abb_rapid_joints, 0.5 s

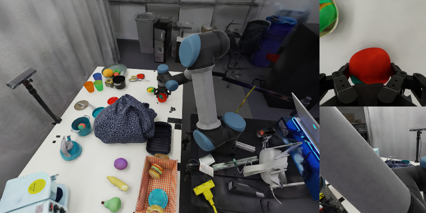R joints -237 -59 116 -152 -93 26, 408 -394 42, 1 -10 -99, -99 -13 0, 69. Camera 316 527 910, 8 -68 -73, -99 -12 0
MoveAbsJ [-236.5,-59.5,116.1,-151.8,-92.7,26.1], vmax, fine, tool0;
g_MoveTo 69.4;

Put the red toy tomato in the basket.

MoveAbsJ [-236.2,-63.7,116.3,-147.7,-92.7,26.1], vmax, fine, tool0;
g_MoveTo 29.3;
